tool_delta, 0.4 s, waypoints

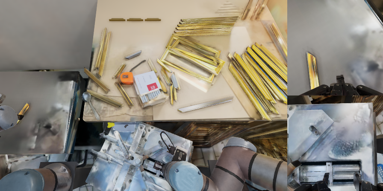R 110 727 -39, 0 100 0, 92 0 -38, 48. L -600 716 195, 9 99 14, 86 -1 -51, 0. Camera 757, 1 92 40, 100 -1 0

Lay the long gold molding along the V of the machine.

R545510494500500513499 L469446505503501482540
